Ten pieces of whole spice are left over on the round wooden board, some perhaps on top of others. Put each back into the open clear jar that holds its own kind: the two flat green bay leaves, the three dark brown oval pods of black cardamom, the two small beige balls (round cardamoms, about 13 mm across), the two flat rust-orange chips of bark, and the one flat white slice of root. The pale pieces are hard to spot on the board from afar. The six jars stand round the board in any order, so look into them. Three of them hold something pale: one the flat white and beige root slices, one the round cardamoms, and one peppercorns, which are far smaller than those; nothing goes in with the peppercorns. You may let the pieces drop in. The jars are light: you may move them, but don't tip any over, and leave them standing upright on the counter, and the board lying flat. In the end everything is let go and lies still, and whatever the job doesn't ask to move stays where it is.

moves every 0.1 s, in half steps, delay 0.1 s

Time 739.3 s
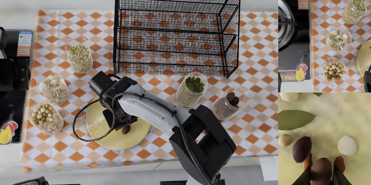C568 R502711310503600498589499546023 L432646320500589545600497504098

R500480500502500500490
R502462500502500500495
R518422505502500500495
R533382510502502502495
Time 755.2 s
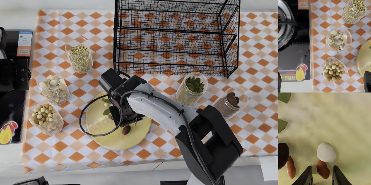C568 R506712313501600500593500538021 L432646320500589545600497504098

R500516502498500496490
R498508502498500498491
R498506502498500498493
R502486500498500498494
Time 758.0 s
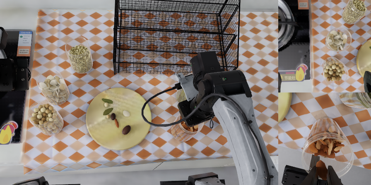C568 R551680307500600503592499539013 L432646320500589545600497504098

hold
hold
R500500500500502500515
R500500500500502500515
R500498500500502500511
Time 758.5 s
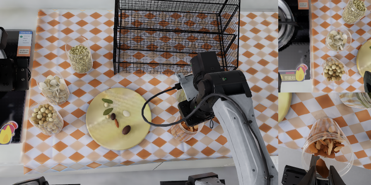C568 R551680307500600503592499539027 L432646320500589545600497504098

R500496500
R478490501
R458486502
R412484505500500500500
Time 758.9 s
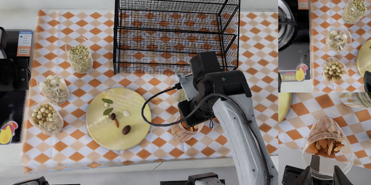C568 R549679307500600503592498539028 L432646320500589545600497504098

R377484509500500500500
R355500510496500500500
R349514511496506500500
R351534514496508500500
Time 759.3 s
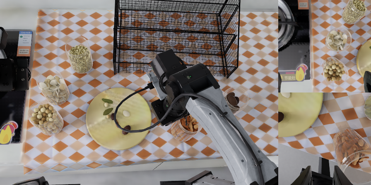C568 R528679307501600501588499547028 L432646320500589545600497504098

R349546517498508500500
R361566518498508500500
R369578519500506502500
R401584516502506504500
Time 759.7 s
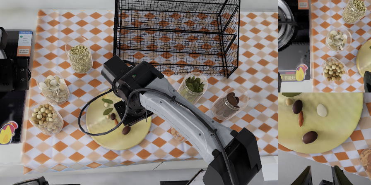C568 R507690308505600497588497548028 L432646320500589545600497504098

R423582516504506506500
R449564513504506506500
R468556506502504504500
R478536501
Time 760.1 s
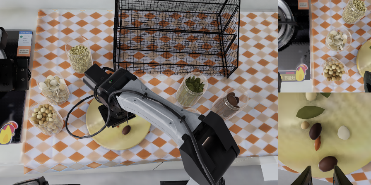C568 R499701310503600499589498546028 L432646320500589545600497504098

R484522499
R486512497
R488512493
R492512492
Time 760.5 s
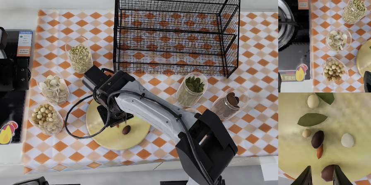C568 R498702311501600500589499546028 L432646320500589545600497504098

R492512492
R494510494
R496508496
R498502498
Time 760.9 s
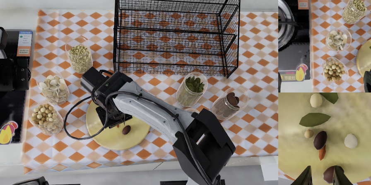C568 R497703310503600499589498546028 L432646320500589545600497504098

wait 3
R498510500
R498522500
R500536498
R502546496
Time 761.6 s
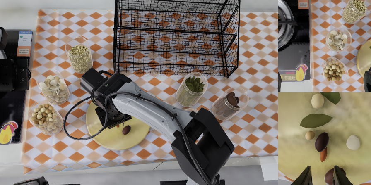C568 R497706310502600499589498546028 L432646320500589545600497504098

R500540498
R498528502
R496518504
R496514504
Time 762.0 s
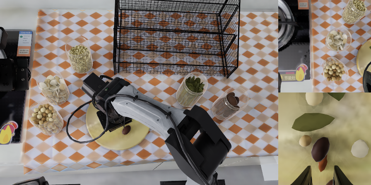C568 R497710309502600499589498546028 L432646320500589545600497504098

R500516502
R502520500
R502522498
R502522498
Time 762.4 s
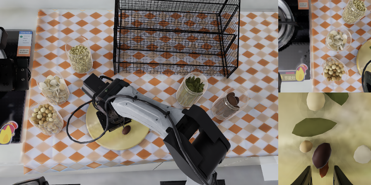C568 R497712309502600499589499546028 L432646320500589545600497504098

R502516500500500500495
R502514498500500500495
R504514498498500498490
R506512498498500498490
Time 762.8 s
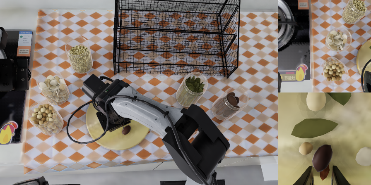C568 R497713309502600499589499546021 L432646320500589545600497504098

R506510498498500498490
R506508498498500498492
R508490496498500498493
R510472497498500498494
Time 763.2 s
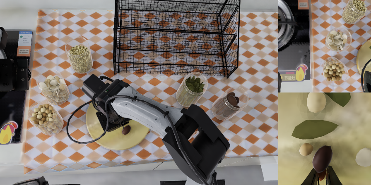C568 R497713310501600499589499546012 L432646320500589545600497504098

R524432497500500498495
R538392498500500498495
R562354502504500502505
R582336501508498504500
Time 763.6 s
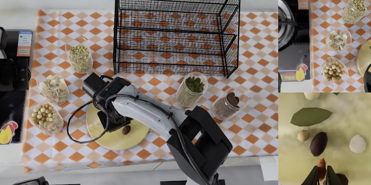C568 R499704309502600499589499545012 L432646320500589545600497504098

R613346494506498500500
R627362487504496496500
R641384482502494494500
R649396481502492494500
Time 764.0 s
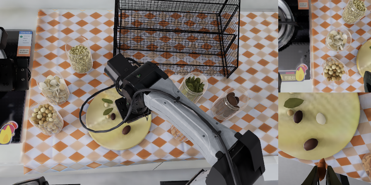C568 R515682310499600502591500542012 L432646320500589545600497504098

R659422479502490494500
R663444479502488496500
R645488478500486496500
R624528475496484496500
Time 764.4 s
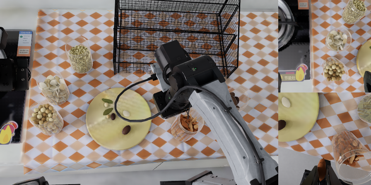C568 R541673310499600505592499538012 L432646320500589545600497504098

R579542479496480496500
R546536493502482498500
R520512505508484500500
R510498507512488501500
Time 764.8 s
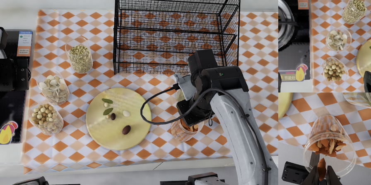C568 R551681307501600499590500543012 L432646320500589545600497504098

R506490504510492501500
R506490500508496500500
R506490500506498500500
R506490498506498500500
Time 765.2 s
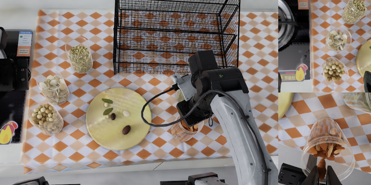C568 R551681307501600501589499545012 L432646320500589545600497504098

R506492498
R504494498
hold
hold
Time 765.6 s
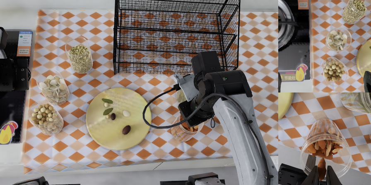C568 R552679307500600504589498546012 L432646320500589545600497504098

hold
R500502500498500500514
R500500500498500500513
R500498500498500500509
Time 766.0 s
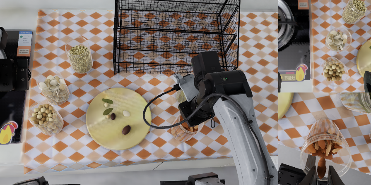C568 R552679307500600504589498546024 L432646320500589545600497504098

R500496500
R482492499498502500500
R462488498498504500500
R422486496498524502500
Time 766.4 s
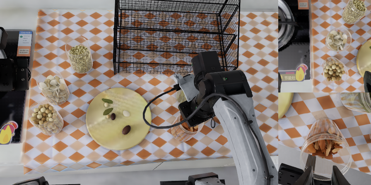C568 R550679307500600503589498546024 L432646320500589545600497504098

R388486496500544502500
R370500495498574502510
R366512496496598502510
R370534501496616502515
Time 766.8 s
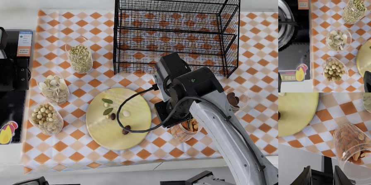C568 R531680304501600500595499530033 L432646320500589545600497504098

R370548505498626502510
R381566507500620502506
R389578510502610502500
R415580513504586504500
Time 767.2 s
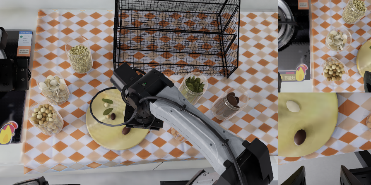C568 R513690303504600496598496479043 L432646320500589545600497504098

R437582508504562504500
R462566506504540504500
R472550506504524504500
R478528507504514504500
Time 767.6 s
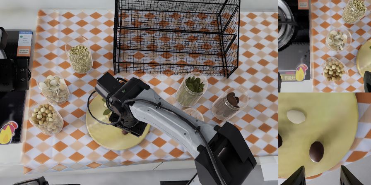C568 R507701304502600496590496456043 L432646320500589545600497504098

R484516503502508502500
R488510499
R492508496
R494508494
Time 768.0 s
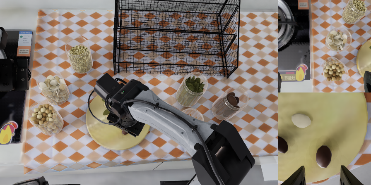C568 R506702305500600498589499454043 L432646320500589545600497504098

R494510494
R496508494
R498504498
hold
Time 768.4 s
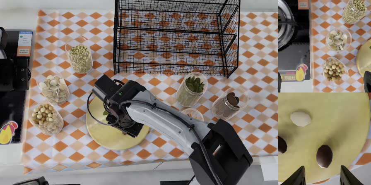C568 R505703304501600497588498453043 L432646320500589545600497504098

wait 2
R502512500
R504524500
R504536500
R504542500
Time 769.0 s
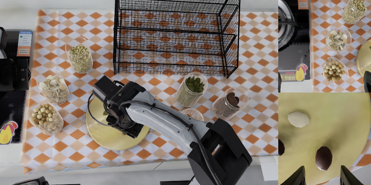C568 R506706303502600496588496453043 L432646320500589545600497504098

R500534504
R498524506
R496516508
R496512508
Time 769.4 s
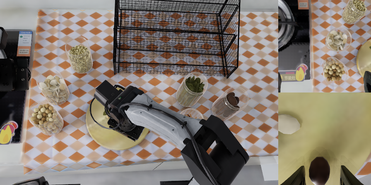C568 R506711303502600497588497453043 L432646320500589545600497504098

R498512506
R500514504
R502512502502500500495
R502512502502500500495
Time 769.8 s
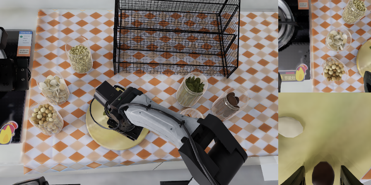C568 R505713304501600497588497453042 L432646320500589545600497504098

R502508502502500500490
R504506500500500500490
R506506498500500498490
R508506498500500498490
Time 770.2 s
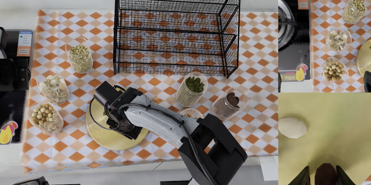C568 R505713304500600498588499453029 L432646320500589545600497504098

R508504498500500496490
R508502498500500496490
R510484499500500496490
R510464499500500498495
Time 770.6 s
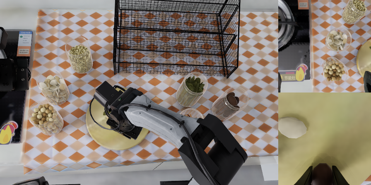C568 R505713304500600498588499453022 L432646320500589545600497504098

R526424503500500496495
R536382508500500498495
R557348521506498502505
R585338527506498502500
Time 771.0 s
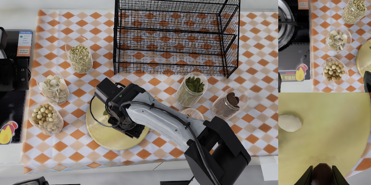C568 R507701305500600497588499452022 L432646320500589545600497504098

R621358521502496496500
R637376518500492492500
R651400517501490490500
R655412519502486492500
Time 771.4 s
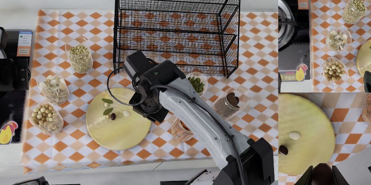C568 R526683312499600499585500448023 L432646320500589545600497504098

R661430523504484492500
R661442525504482494500
R659460529506480494500
R656470531506480496500
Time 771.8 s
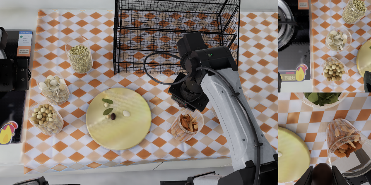C568 R552676317501600499584499445023 L432646320500589545600497504098

R652488535506478496500
R652502541504478496500
R634516542506478496500
R622518545508478496500
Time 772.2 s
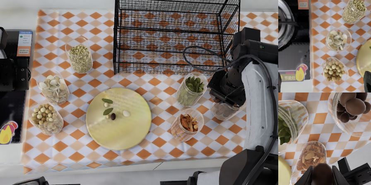C568 R577678321500600497584498446023 L432646320500589545600497504098

R588510541512480497500
R566500538512482497500
R538490530512486497500
R523484523512488497500
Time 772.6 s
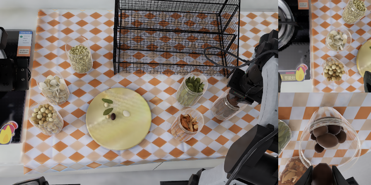C568 R588682325500600497587499451023 L432646320500589545600497504098

R513482517510492497500
R511482515510494497500
R509482513508496496500
R509482513508498496500
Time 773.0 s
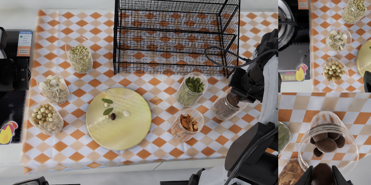C568 R589682325500600498588499453023 L432646320500589545600497504098

R509484511508498498500
R506488506506500498500
R502494502
R498494502
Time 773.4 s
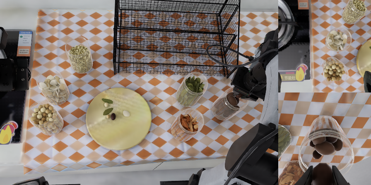C568 R590681327502600501589499453023 L432646320500589545600497504098

R498496502
R498496500
R498496500
R498496500
R498496500
R498496500
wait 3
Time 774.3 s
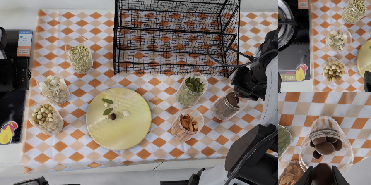C568 R590680327502600502589499453023 L432646320500589545600497504098

hold
hold
R500500500500500500514
R500500500500500500513
R500498500500500500509
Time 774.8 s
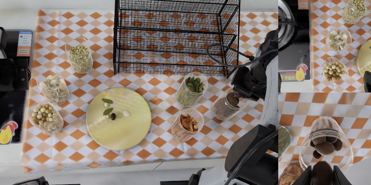C568 R590680327502600502589499453035 L432646320500589545600497504098

R500496500
R482490497
R462488494
R423484488498488500500
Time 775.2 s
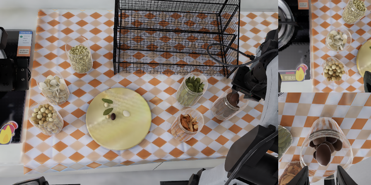C568 R589679327502600503588499453035 L432646320500589545600497504098

R389484482496474500500
R365494472492458500500
R362504466488448499500
R366516464486436497500
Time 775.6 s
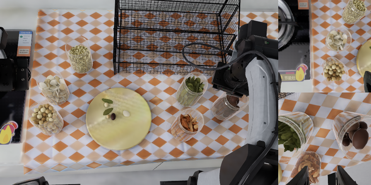C568 R568675327502600507597500474035 L432646320500589545600497504098

R368522466486426495500
R370528466486416493512
R372530469488408493512
R375536471488404491506
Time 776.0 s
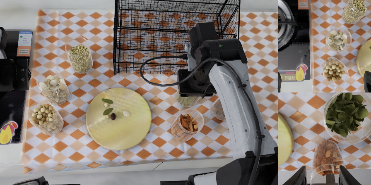C568 R544675323500600505599499517046 L432646320500589545600497504098

R377546475488402491500
R377558481488404491500
R375562487490406491500
R374564491494412494500
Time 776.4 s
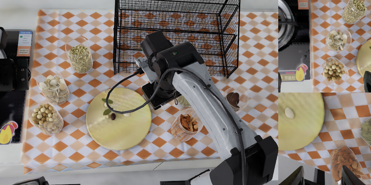C568 R523681318501600501578499563046 L432646320500589545600497504098

R372564495496416496500
R380572497498430498500
R386580497498440498500
R410584499498460500500
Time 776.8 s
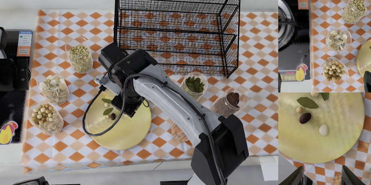C568 R503690316502600500548499587046 L432646320500589545600497504098

R430586500498476500500
R458572502500488500500
R476564501498494498500
R492552494496496496500
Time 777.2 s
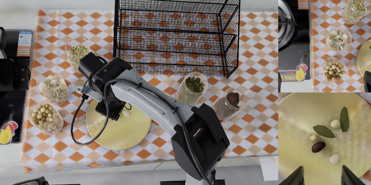C568 R494698317500600502540498592046 L432646320500589545600497504098

R498542492494496494500
R503536490494496494500
R505534488492496494500
R505534486492496492500
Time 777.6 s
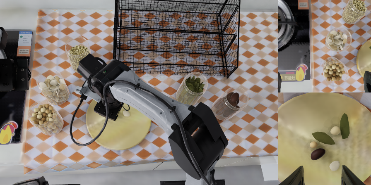C568 R493699318498600503540498592046 L432646320500589545600497504098

R507534486492496492500
R507530486492498492500
R504518492496498496500
R502506498
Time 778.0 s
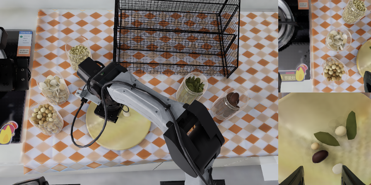C568 R494704316502600500539500592046 L432646320500589545600497504098

hold
hold
hold
hold
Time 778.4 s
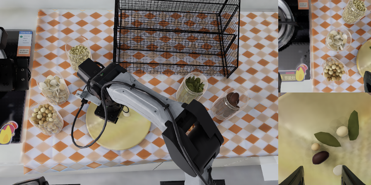C568 R494704316502600500539500592046 L432646320500589545600497504098

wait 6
R500508496
R500520492
R499532490
R494536492
R490526497
